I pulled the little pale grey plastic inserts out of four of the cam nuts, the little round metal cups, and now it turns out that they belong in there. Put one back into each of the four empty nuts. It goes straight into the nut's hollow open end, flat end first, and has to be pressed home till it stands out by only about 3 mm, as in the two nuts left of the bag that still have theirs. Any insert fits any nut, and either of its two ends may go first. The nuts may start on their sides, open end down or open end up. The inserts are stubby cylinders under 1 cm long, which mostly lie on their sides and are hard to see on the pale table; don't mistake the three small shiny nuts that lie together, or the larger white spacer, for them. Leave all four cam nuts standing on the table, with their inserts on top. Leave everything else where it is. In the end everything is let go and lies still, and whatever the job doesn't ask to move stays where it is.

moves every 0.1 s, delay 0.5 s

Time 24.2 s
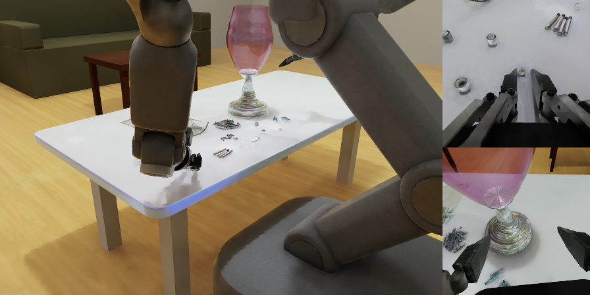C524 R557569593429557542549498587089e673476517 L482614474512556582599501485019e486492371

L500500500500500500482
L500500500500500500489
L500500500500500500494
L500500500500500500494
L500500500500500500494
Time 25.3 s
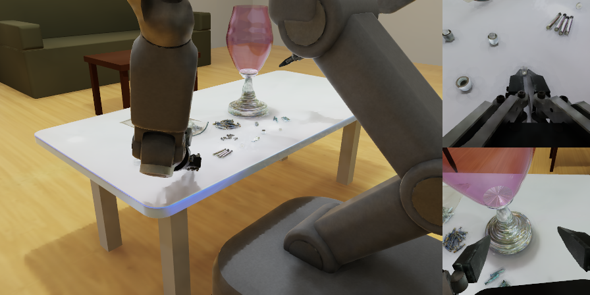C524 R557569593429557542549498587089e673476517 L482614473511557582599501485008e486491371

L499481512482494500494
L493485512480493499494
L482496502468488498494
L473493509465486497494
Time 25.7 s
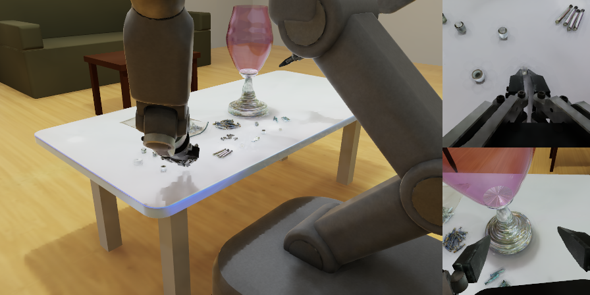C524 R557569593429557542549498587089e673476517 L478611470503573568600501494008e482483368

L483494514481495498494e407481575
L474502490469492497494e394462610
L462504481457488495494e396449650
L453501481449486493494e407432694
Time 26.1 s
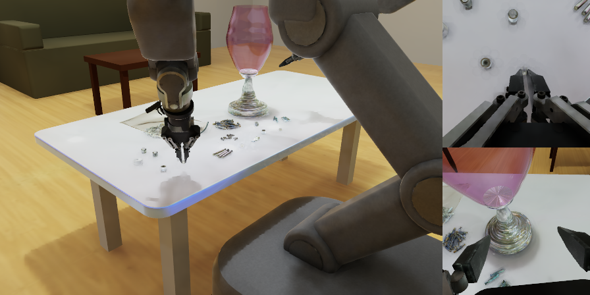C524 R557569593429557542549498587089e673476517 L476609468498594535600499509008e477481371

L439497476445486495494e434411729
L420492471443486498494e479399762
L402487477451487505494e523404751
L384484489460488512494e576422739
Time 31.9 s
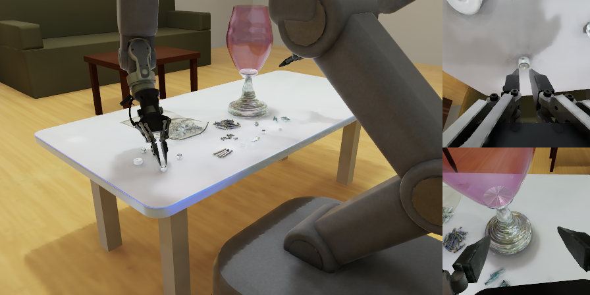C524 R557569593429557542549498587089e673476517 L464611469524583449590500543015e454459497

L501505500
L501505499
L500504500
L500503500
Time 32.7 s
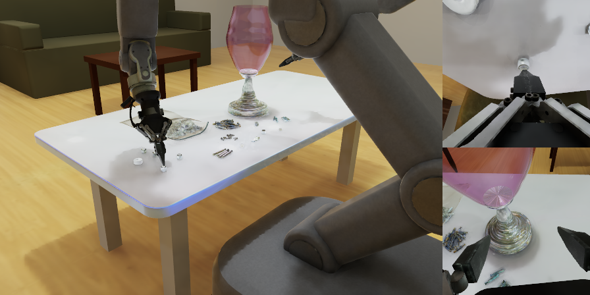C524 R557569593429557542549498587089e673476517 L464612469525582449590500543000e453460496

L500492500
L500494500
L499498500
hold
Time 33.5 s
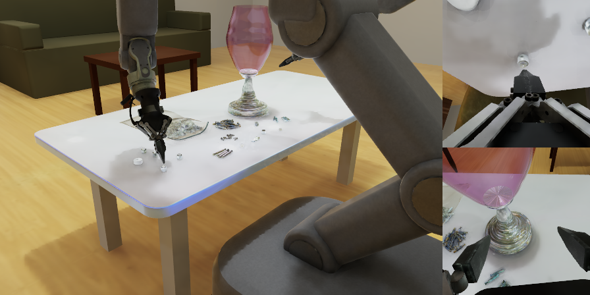C524 R557569593429557542549498587089e673476517 L464610469525582449590499543000e453458496

L502491502508503504522
L504491505516506508508e479464480
L527490508525510509500e472465469
L547495520533512509500
L570495524534513506500
L574497524533513506500e489534480
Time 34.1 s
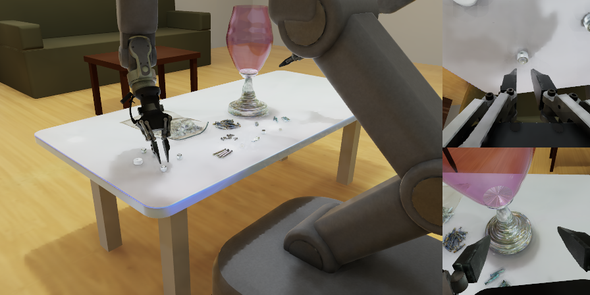C524 R557569593429557542549498587089e673476517 L464609470522584451591500542023e452456495

L576499524531512504500e492556479
L577501526531510501500
L571503527533512500500
L566506522534514500500e528583489
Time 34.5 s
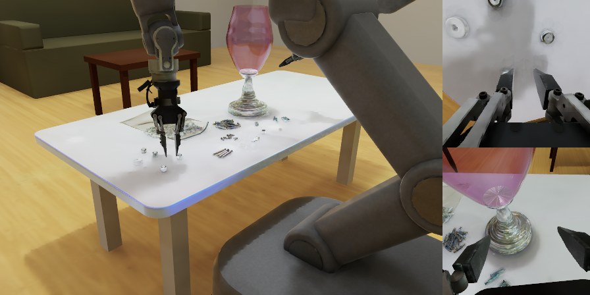C524 R557569593429557542549498587089e673476517 L471608480500599489596503527027e446447488

L545510512531512500500e512575457
L530510512531509499500e505567439
L516511505524507499500e501548442
L502512499516504500500
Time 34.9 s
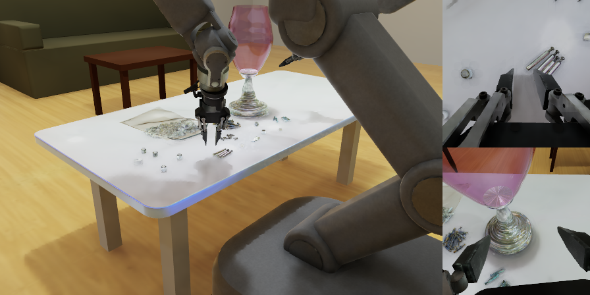C524 R557569593429557542549498587089e673476517 L498606496495591541600502509027e447467484

L496507501508501501500
L496504500e498504487
Le497500493
hold
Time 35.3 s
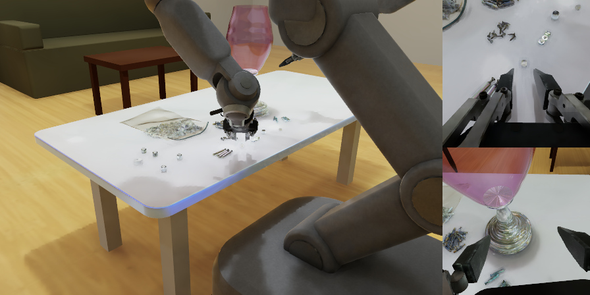C524 R557569593429557542549498587089e673476517 L517607503507565576600500491027e454492474

hold
hold
hold
hold
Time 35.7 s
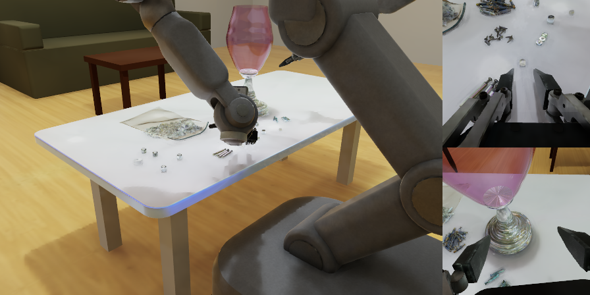C524 R557569593429557542549498587089e673476517 L516609503508556582599501489027e454499463

hold
L508495511498497500500
L516489522497493500500
L533486542499492498500e506511492
L540492551498492499500e512519485
L536497550498491498500
L535498547499493498500
L523504533499494500500e522523488
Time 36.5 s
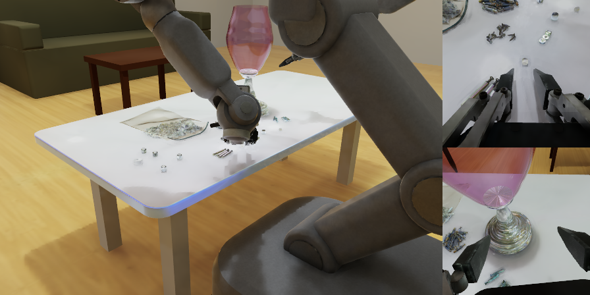C524 R557569593429557542549498587089e673476517 L517609505505558581600502493027e455500463

L516506523499494500500e519524475
L504507508498494499500
L502501504
hold
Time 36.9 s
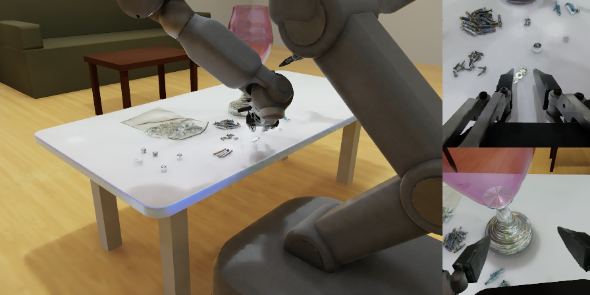C524 R557569593429557542549498587089e673476517 L532607524497561579600501503027e460506462

hold
hold
hold
L499506508
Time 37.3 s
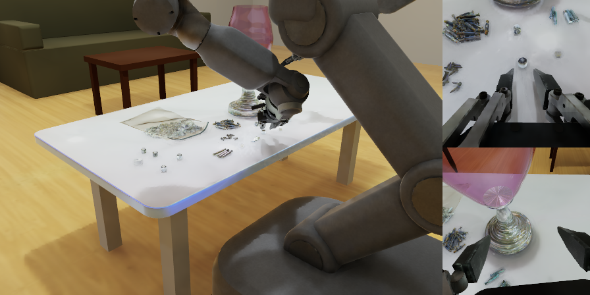C524 R557569593429557542549498587089e673476517 L537608532492562578600501510027e467513459

L499512515
L498511517e508508492
L498509514e507508487
L497508507
L498504506
L500502503
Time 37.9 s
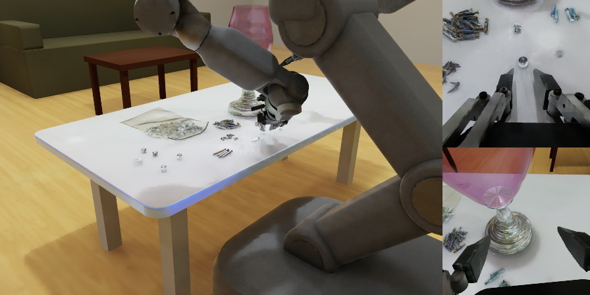C524 R557569593429557542549498587089e673476517 L537610533492563577599501510027e468513459

L501500502e502503494
Le501503493
hold
hold
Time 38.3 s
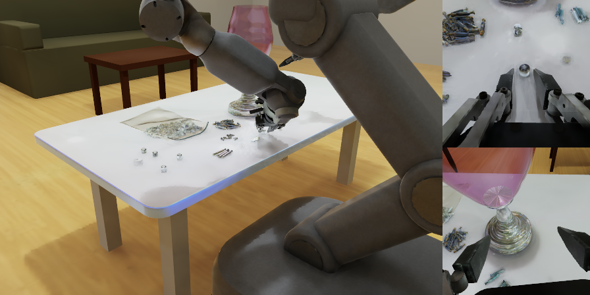C524 R557569593429557542549498587089e673476517 L536614538492562578599501510027e470516456

hold
L500500500500500500474
L500500500500500500474
L500500500500500500483
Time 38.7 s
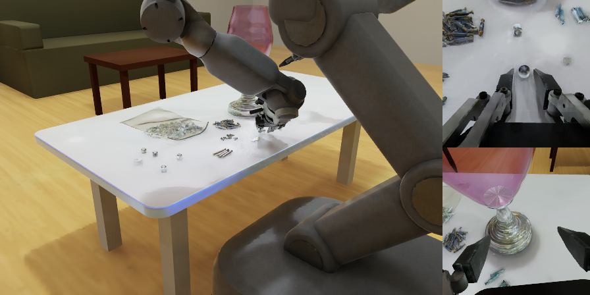C524 R557569593429557542549498587089e673476517 L537614538492562578599501510027e471516455

L500500500500500500488
L500500500500500500488
L500500500500500500488
L500496500
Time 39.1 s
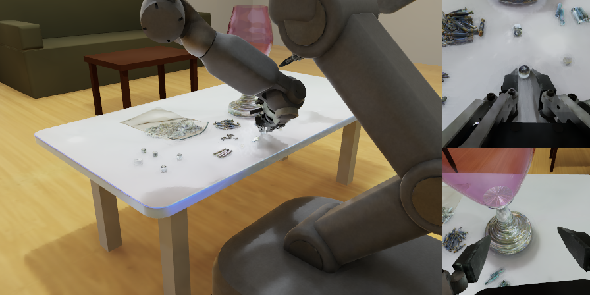C524 R557569593429557542549498587089e673476517 L537614538491562578599501510016e471516455

L500493500
L496485498492496499490
L491479496484492498490e490495492
L476475491477487494490e481490483
L458481478471482491490
L446485477473483491490
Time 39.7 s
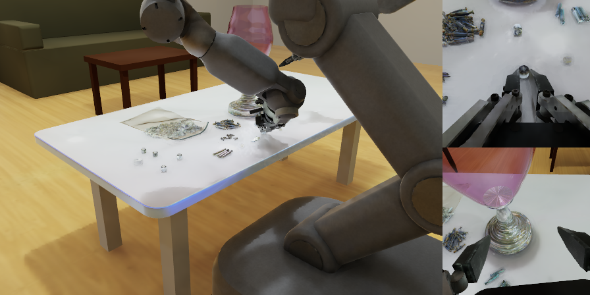C524 R557569593429557542549498587089e673476517 L537614538491563577599501510014e470516455

L441489477476485490490
L436495474478485490490e475479472
L435498474479485490490e480481473
L437503472478484487490
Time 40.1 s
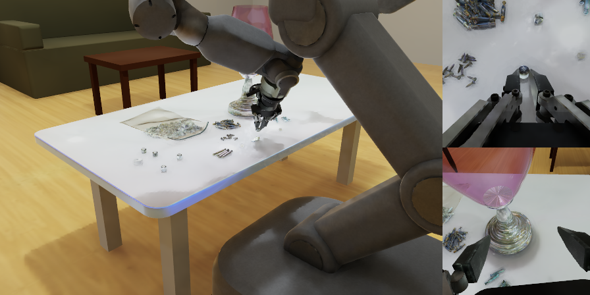C524 R557569593429557542549498587089e673476517 L528610531485584552597501525014e464513450

L433505473476483486490
L440507480478484486490
L452509486480484486490
L472509492485488489490e494488529
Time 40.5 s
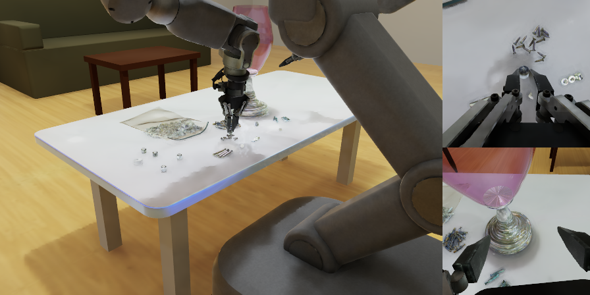C524 R557569593429557542549498587089e673476517 L506608517493599514589500545014e453503443

L482508499490491493490e487473543
L490508499494497497490
L486508498497500502490
L495506498
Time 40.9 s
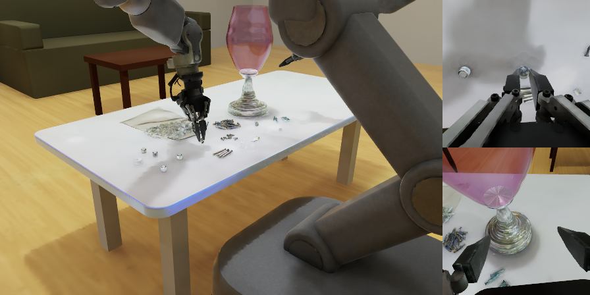C524 R557569593429557542549498587089e673476517 L486610505518596481577498563014e447496442

L499504500
hold
hold
hold
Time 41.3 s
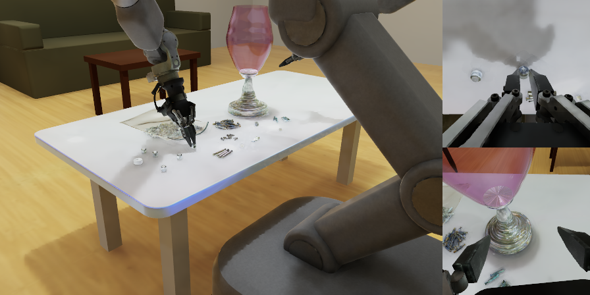C524 R557569593429557542549498587089e673476517 L480613504530591471570499571014e444489453

hold
L499501500500500501514
L499501500500500501514
L500501500500500501511
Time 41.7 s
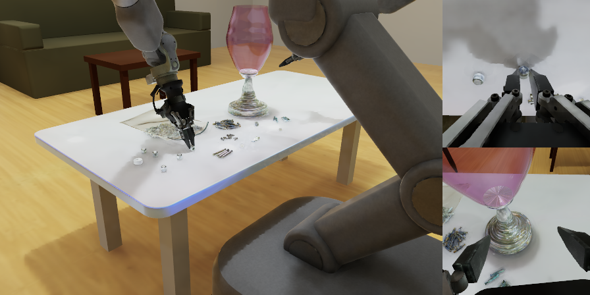C524 R557569593429557542549498587089e673476517 L480614503530591471570499571014e444489455

hold
hold
hold
hold
L500493500
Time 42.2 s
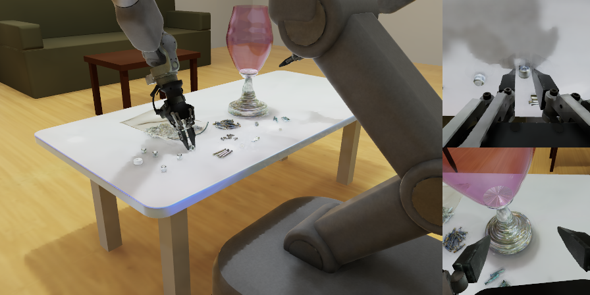C524 R557569593429557542549498587089e673476517 L479614503530591471570500571024e444489455

L499486500
L499485501507500506500
L499488502513500513500
L509489497520501519500
L514492496525502523500
L525494487525503523500
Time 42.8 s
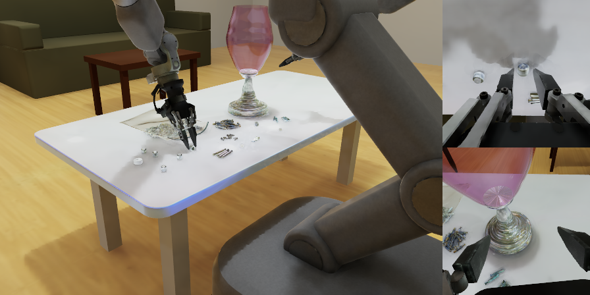C524 R557569593429557542549498587089e673476517 L480613503529591470570500571026e443488453

L527495486525502523500
L527498484525501522500e522532470
L523503482524501523500e531541476
L518508482521500521500
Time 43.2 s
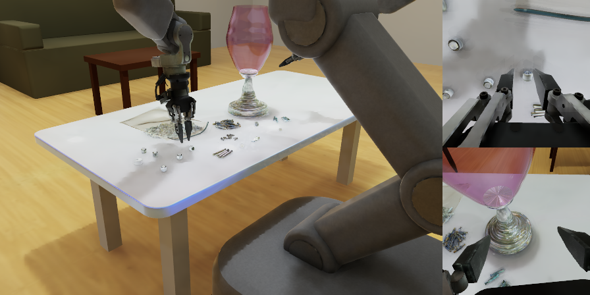C524 R557569593429557542549498587089e673476517 L475609505503600493569503572026e440485441

L515512484518500519500
L505511489513500515500e536533479
L503511490508500510500e533525472
L496507491503498506500
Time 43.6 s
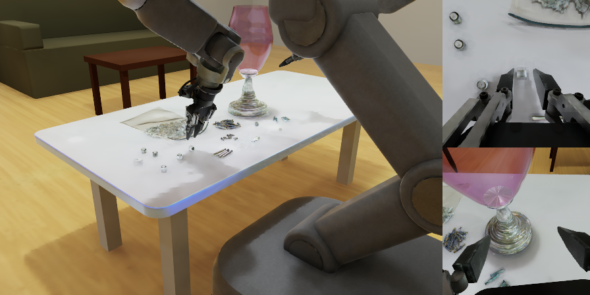C524 R557569593429557542549498587089e673476517 L479606504465588533570501571026e446493428

L497505495
hold
hold
hold
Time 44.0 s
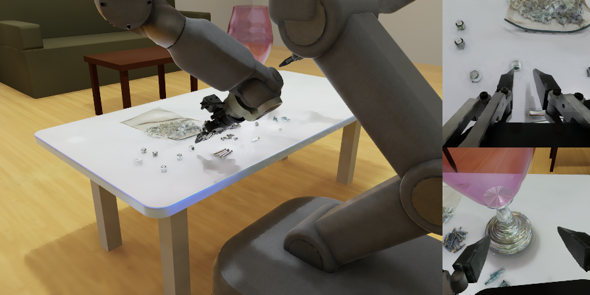C524 R557569593429557542549498587089e673476517 L484607501446565554571500571026e458507423

hold
hold
hold
hold
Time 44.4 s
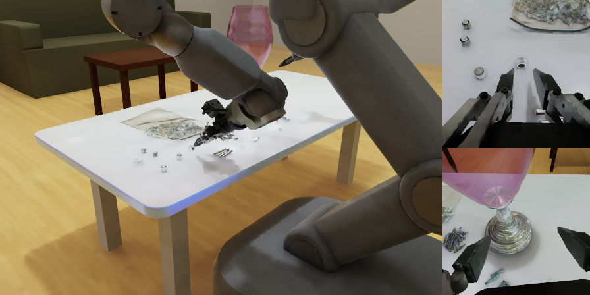C524 R557569593429557542549498587089e673476517 L484609500443562554570501572026e462510420

L495506504
L489512509
L486511511e510505489
L487508511e513505483
L491507502
L494505501
L497502501
Le505502493
Le505502493
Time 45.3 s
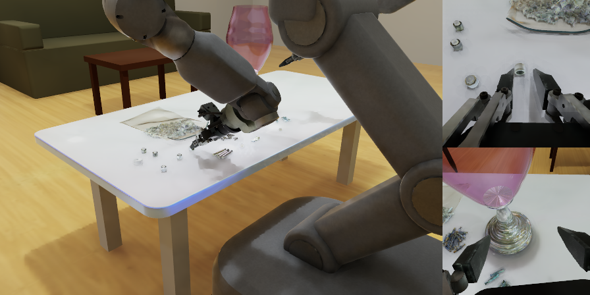C524 R557569593429557542549498587089e673476517 L480612504444562555570501571026e464511419

L499501498
hold
hold
hold
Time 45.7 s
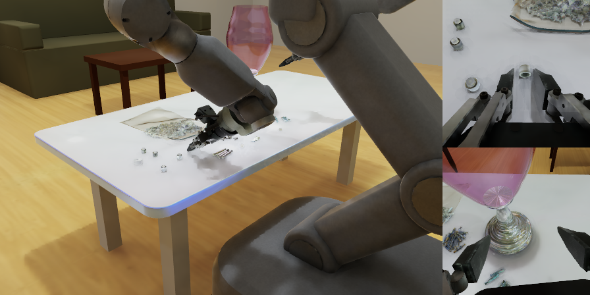C524 R557569593429557542549498587089e673476517 L478614505443562554570501572026e466512417

hold
L500500500500499500474
L500500500500499500474
L501500501500500499484
L501500500500500499488
L500500500500500500488
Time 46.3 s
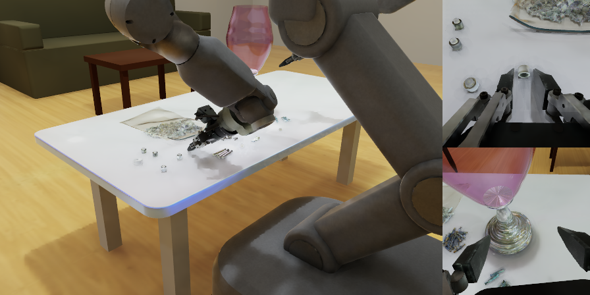C524 R557569593429557542549498587089e673476517 L478614504443562554570501572026e467512415

L500500500500500500488
L500496500
L500492500
L500487500496495495490
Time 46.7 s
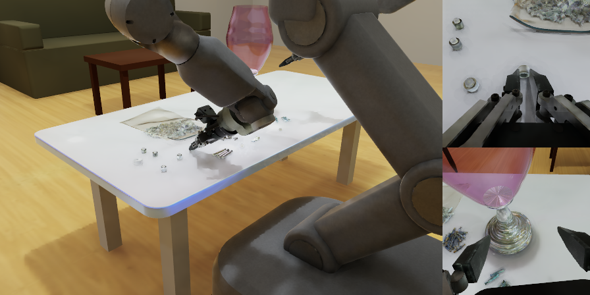C524 R557569593429557542549498587089e673476517 L478614504443562554569501572014e467512415

L500483501491490490490e499496490
L500479507489485483490e499497492
L501482504487479477490
L499484508488479475490
L497487512490480475490
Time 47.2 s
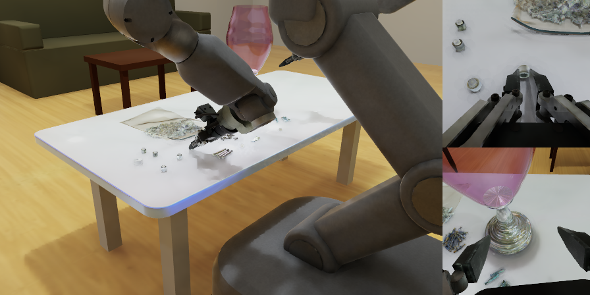C524 R557569593429557542549498587089e673476517 L478613503443565551568502573014e466511414

L494492510492479475490
L493496509493479474490e496498505
L490501507495478473490
L489503506497478473490
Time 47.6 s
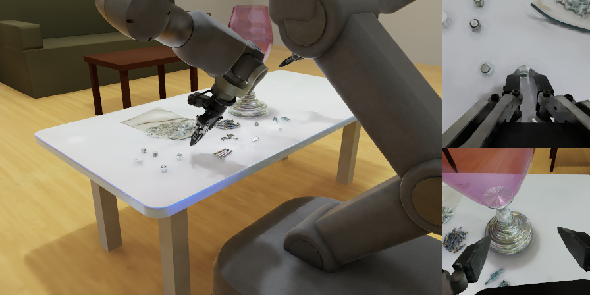C524 R557569593429557542549498587089e673476517 L480609501456587522549502587014e465510414

L488506502498478473490
L488508501500478473490
L490510500501480476490
L492512497501482479490
